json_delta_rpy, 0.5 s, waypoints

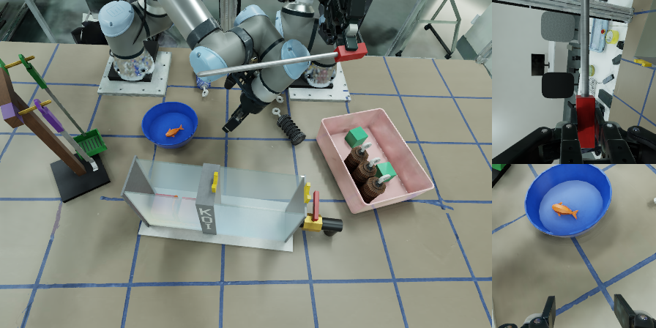R 342 12 126, -6 -48 -88, -88 43 -18, 64. L 459 215 494, 94 10 -34, -33 -11 -94, 20. Camera 874 6 796, -50 7 -87, 2 100 7

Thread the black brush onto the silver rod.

{"right": {"position": {"x": -18.6, "y": 70.4, "z": -20.0}, "rotation": {"roll": 8.1, "pitch": -3.4, "yaw": -11.7}}, "left": {"position": {"x": -0.6, "y": 0.1, "z": 0.9}, "rotation": {"roll": -0.1, "pitch": -0.5, "yaw": -0.2}, "grip": 0.01}}
